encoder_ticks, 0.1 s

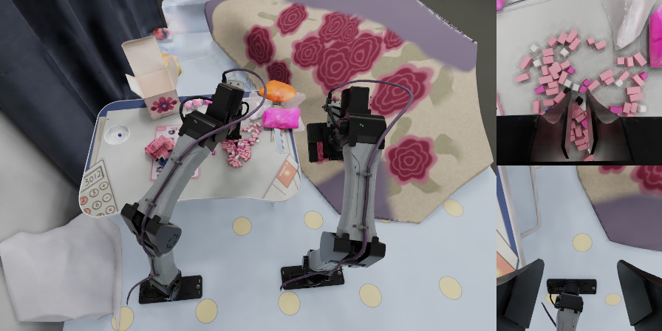R joints -12 86 110 -88 -6 -9, 274 -276 27, 45 1 -89, -2 -100 -2, 87. L joints -36 107 123 -61 -16 -14, 399 -9 28, 71 -18 -68, -25 -97 -1, 16. Camera -116 -25 702, 49 -3 -87, -9 -100 -2
1912,3025,3296,1051,1979,1943,87,1643,3267,3447,1358,1868,1886,16

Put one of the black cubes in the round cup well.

1912,3025,3296,1051,1979,1943,87,1645,3272,3439,1347,1886,1888,16
